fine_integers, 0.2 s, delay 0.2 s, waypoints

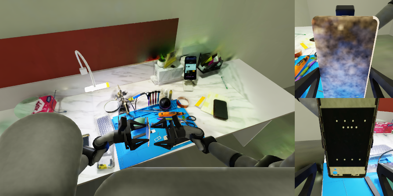R 403 27 130, -14 99 1, 99 14 0, 86. L 398 69 156, 15 -99 -1, -99 -15 -1, 69. Base. Camera 63 59 721, 70 0 -72, 0 -100 0
40272,2668,13019,-10993,-12691,-11066,8596,39753,6894,15580,13267,-11455,13193,6938,0,0,0

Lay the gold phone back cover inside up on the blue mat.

40070,4068,13219,-10993,-12691,-11066,8268,39833,6852,15640,13337,-11514,13131,6562,0,0,-2
